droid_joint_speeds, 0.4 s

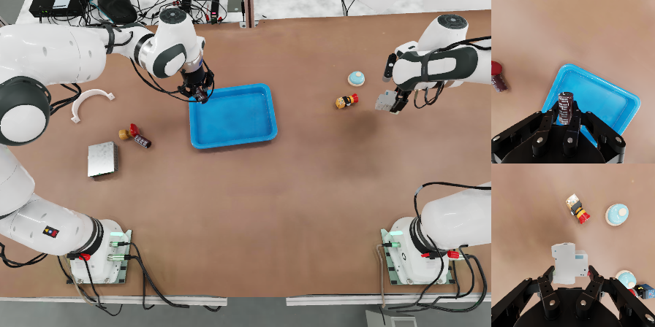R joints 5 2 -4 -143 0 145 -68, 468 -516 108, 0 0 -100, 94 -34 0, 77. L joints -22 19 -14 -115 7 134 -71, 501 188 139, 1 0 -100, 54 -84 1, 33. Camera -144 -28 1029, 38 5 -92, 0 -100 -6

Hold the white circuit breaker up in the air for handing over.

[0.00, 0.00, 0.00, 0.00, 0.00, 0.00, 0.00, 0.58, -0.08, 0.27, 0.02, 0.12, 0.08, 0.13, -0.16, 1.00]
